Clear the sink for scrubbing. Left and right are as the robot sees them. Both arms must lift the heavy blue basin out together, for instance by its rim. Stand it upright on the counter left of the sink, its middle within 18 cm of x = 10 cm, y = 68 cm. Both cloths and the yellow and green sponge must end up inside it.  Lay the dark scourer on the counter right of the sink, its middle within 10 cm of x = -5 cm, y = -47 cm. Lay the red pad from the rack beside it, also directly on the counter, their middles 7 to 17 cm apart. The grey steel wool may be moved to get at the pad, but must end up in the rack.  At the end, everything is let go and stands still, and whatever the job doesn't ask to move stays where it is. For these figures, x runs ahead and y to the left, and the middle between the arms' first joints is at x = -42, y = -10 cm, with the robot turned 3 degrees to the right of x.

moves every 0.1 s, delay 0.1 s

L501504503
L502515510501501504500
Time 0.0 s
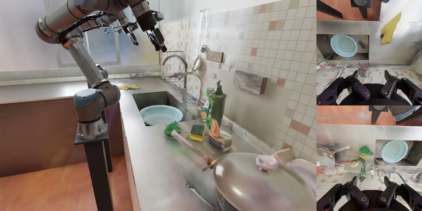C524 R502530456547587513472502596088 L454530622546587515473498596087

L504533522502501508500
L504555537503502513500
L500577553503503517500
L491599568502505521500
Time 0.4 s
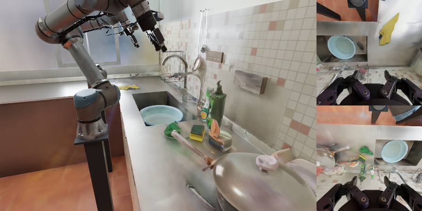C524 R502530456547587513472502596088 L455539628540590517474494596087

L477617579499506523500
L477595564498505519500
L462605567495505519500
L447613566492505519500
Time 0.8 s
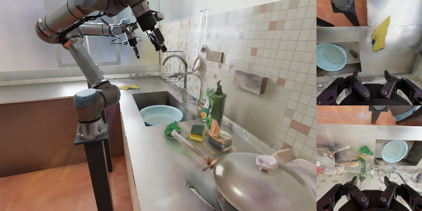C524 R502530456547587513472502596088 L451563645524596516480489597087

L453591552493504514500
L438601551491505514500
L425605546488505513500
L438584534490504510500
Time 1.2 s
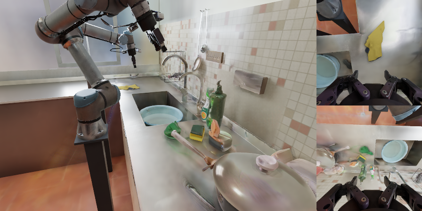C524 R502530456547587513472502596088 L439588659512599509485493599087

L428588529488504510500
L424586521487504508500
L421583514486504506500
L427574508487503505500
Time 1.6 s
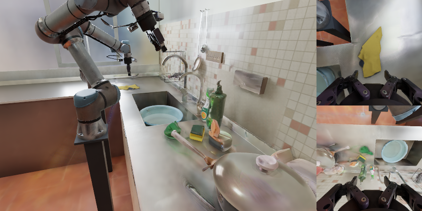C524 R502530456547587513472502596088 L422609666504600499488502599087

L442557503490502503500
L461538500493501502500
L477522499496501501500
L488512499
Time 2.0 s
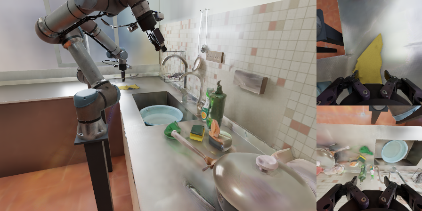C524 R502530456547587513472502596088 L409622668501600491490509599087

L494506499
L497503500
L498502500
hold
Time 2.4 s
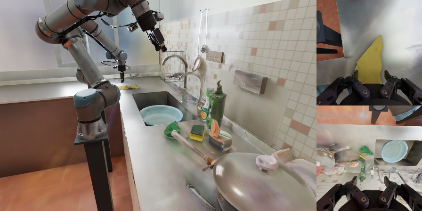C524 R502530456547587513472502596088 L407623667501599490490510599087

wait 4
L500505500
L499511501
L498517501
L497520502
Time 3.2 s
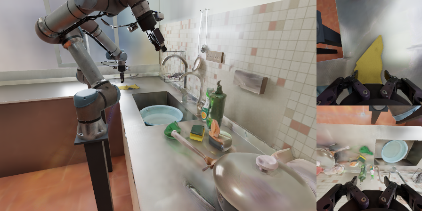C524 R502530456547587513472502596088 L407625668501599490490510599087

L496522502
L496523502
L496523502
L496523502
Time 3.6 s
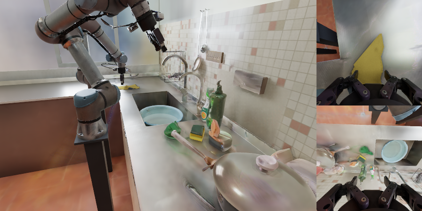C524 R502530456547587513472502596088 L406630668501599490490510599087

L497519501
L498516501
L499510501500500500487
L499504500500500500487
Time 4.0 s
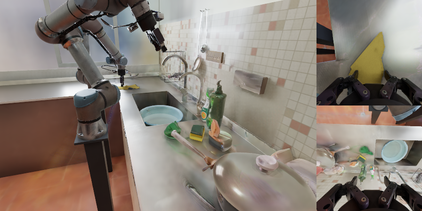C524 R502530456547587513472502596088 L405635668501599490490510599087

L499500500500500500471
L499497500500500500472
L499497499500500500467
L500496500500500500469
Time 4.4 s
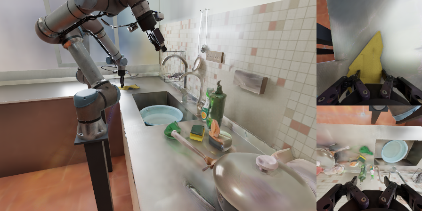C524 R502530456547587513472502596088 L405634669501599490490510599064

L500497499500500500463
L500497500500500500469
L499495500499500500460
L498493501499500500460
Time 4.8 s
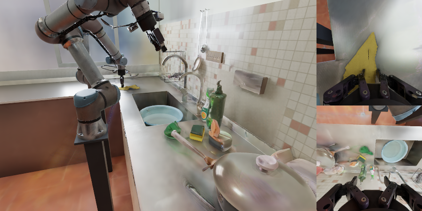C524 R502530456547587513472502596088 L406633669501600490490510599030

L498495500499500501471
L499495502500500500473
L500497501500500500486
L501497502500500500492
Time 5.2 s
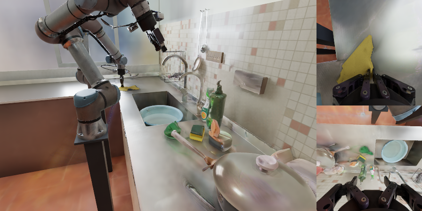C524 R502530456547587513472502596088 L405633669501599489490511599009

L501491502500500500492
L501486501500500500492
L500481501
L500477501
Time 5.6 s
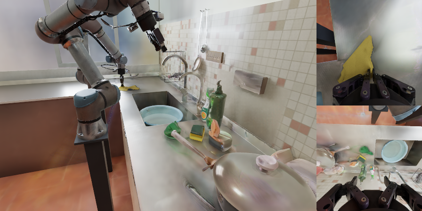C524 R502530456547587513472502596088 L405630669501599489490511599009

L500480501
L500479501
L500479501
L501477500
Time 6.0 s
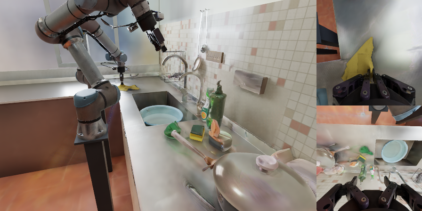C524 R502530456547587513472502596088 L405626669501599489490511599009

L501476500
L501479500
L501485500
L501490501
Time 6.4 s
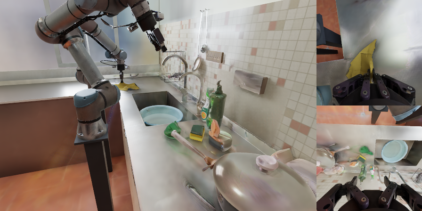C524 R502530456547587513472502596088 L405620669501599489490511599009

L501495501
L501497501
hold
hold
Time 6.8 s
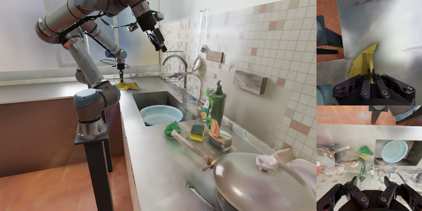C524 R502530456547587513472502596088 L405619669501599489490511599009

hold
hold
hold
hold
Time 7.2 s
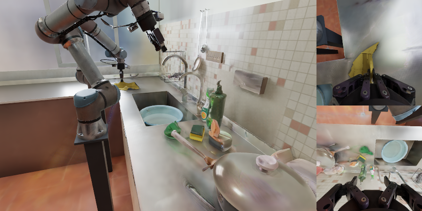C524 R502530456547587513472502596088 L405619669501599489490511599009

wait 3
L501495497
L503490495
L505485493
L506481492
L507479491
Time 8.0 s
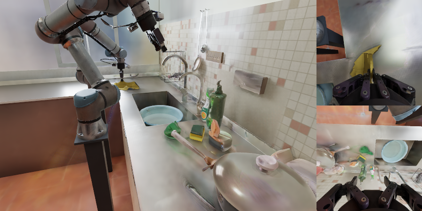C524 R502530456547587513472502596088 L406617668501599489490511599009

L507479491
L507479491
L507479491
L507479491
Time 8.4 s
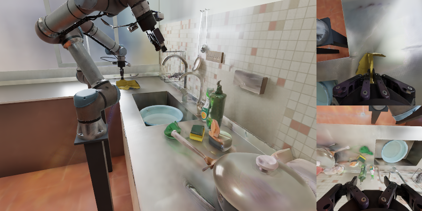C524 R502530456547587513472502596088 L408612666501599489490511599009

L507478490
L507478490
L507478490
L507478490
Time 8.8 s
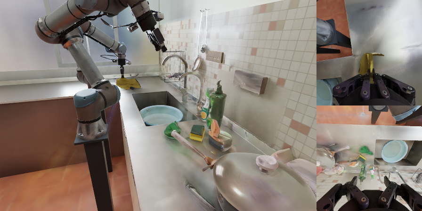C524 R502530456547587513472502596088 L409606663501599489490511599009

L507479491
L507479491
L507478491
L508478491
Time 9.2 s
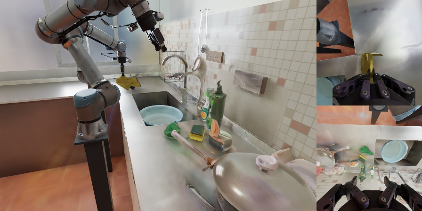C524 R502530456547587513472502596088 L411601661501599489490511599009

L508478490
L508478490
L507478490
L507479491
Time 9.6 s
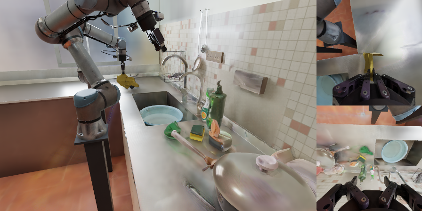C524 R502530456547587513472502596088 L413596659501599489490511599009

L505484493
L504489495
L502494497
L501497498
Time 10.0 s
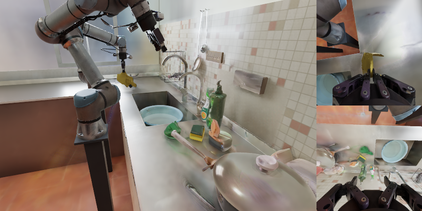C524 R502530456547587513472502596088 L414592657501599489490511599009

hold
hold
hold
hold
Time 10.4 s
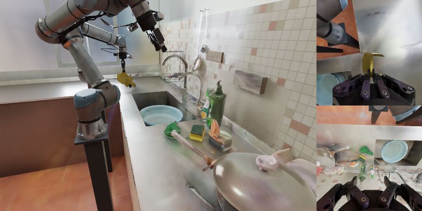C524 R502530456547587513472502596087 L414592657501599489490511599009

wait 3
L503500500
L512501497501503500491
L527503493502506500491
L545505486503511500492
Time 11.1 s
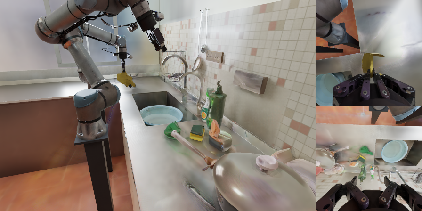C524 R502530456547587513472502596087 L416592657501599490491510599009

L563507478504515500491
L579509466505519500491
L593510453505523499492
L604511437506526499491
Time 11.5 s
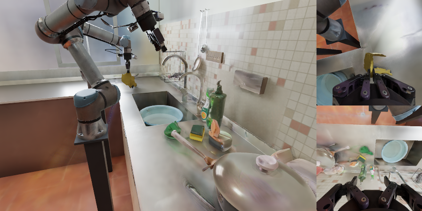C524 R502530456547587513472502596087 L431594651500600493505507600009

L610513420506529498492
L585510433505523498492
L585511420505524497492
L583512405505525496492
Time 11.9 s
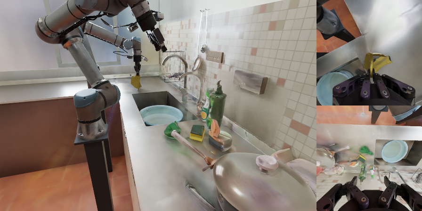C524 R502530456547587513472502596087 L455596634500600497526502597009

L564510422504520497491
L566511404504523496492
L562511389504525496492
L548509409503520496491
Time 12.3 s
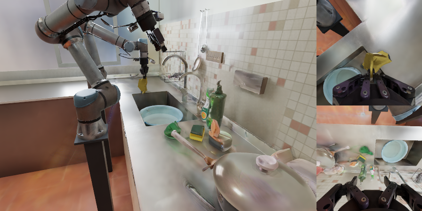C524 R502530456547587513472502596087 L471599612503600501544498590009

L545510394503522496491
L539511384503522495492
L533512371503524495492
L524509396502519496492
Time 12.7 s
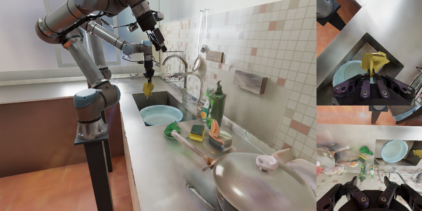C524 R502530456547587513472502596087 L482601586507600502560494580009

L516509396502519496492
L509508401501518496492
L504508405501517496492
L500507415500515496492
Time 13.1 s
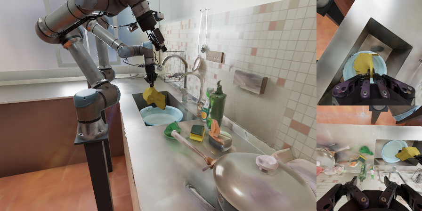C524 R502530456547587513472502596087 L486603560511599502571491569009

L498506434500511497492
L498504456500507498492
L499503475500504499492
L499502487
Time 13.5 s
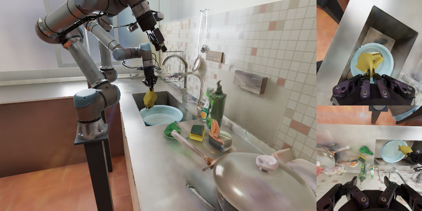C524 R502530456547587513472502596087 L485604545513599501577489563009

L500501494
L500501497
hold
hold
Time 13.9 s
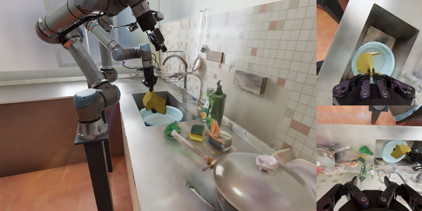C524 R502530456547587513472502596087 L485605544513599501577489562009

hold
hold
L505508500
L516529499
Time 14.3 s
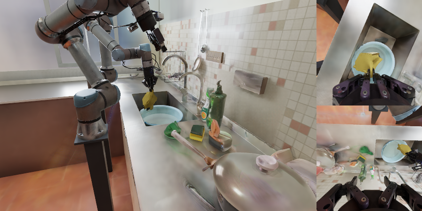C524 R502530456547587513472502596087 L485605544514599501577489562009

L530558499
L541588503
L544610507
L539615512
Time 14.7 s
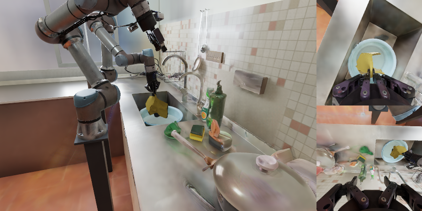C524 R502530456547587513472502596087 L493620543514599501577489562009

L529599513
L518570511
L509543508
L504523506
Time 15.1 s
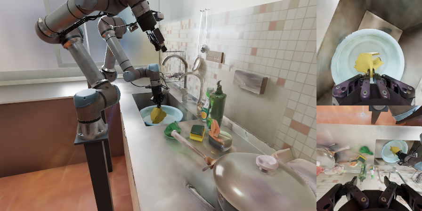C524 R502530456547587513472502596087 L500641545514599501577489562009

L501511504
L500505502
L499502502
hold
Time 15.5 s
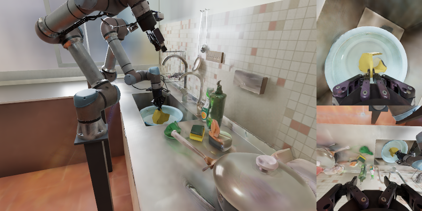C524 R502530456547587513472502596087 L500644546514599501577489562009

hold
hold
hold
hold
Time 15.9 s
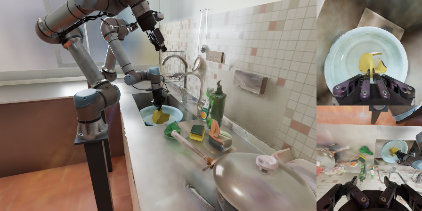C524 R502530456547587513472502596087 L500645547513599501577489562009

L500498499
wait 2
L499505502
L498510505
L497515509
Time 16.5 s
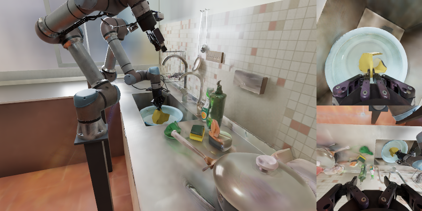C524 R502530456547587513472502596087 L500644547514599501577489562009

L495520511
L495521513
L494522514
L495520512
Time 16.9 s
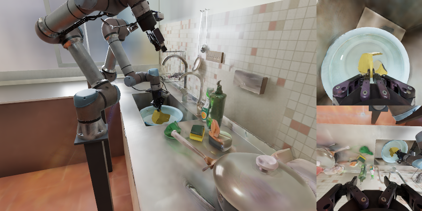C524 R502530456547587513472502596087 L499648549514599501577489562009

L495520512
L495520512
L495520513
L494521513
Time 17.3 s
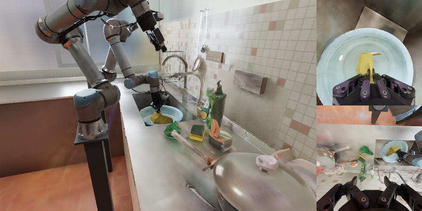C524 R502530456547587513472502596087 L498653552514599501577489562009

L494522514
L494522514
L494520512
L495519512
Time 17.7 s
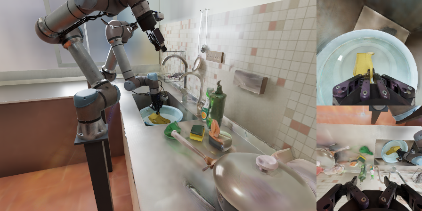C524 R502530456547587513472502596087 L496658555514599501577489562009

L494520512
L494520513
L494521514
L494521514
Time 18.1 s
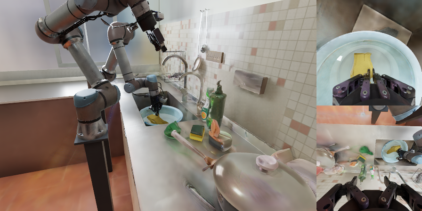C524 R502530456547587513472502596087 L495662557514599501577489562009

L494521513
L494520512
L496515509500500500540
L497511507500500500540
